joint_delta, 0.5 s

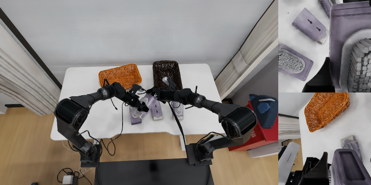R joints 27 85 -41 83 20 -28, 287 -46 231, 41 64 -65, -10 -67 -73, 75. L joints -33 95 -53 -53 46 46, 219 11 207, -10 -66 -74, -64 -53 56, 71. Camera -148 47 1014, 50 -2 -87, -1 -100 1

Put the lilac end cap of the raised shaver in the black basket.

R500503499510502489499 L500500500500500500459
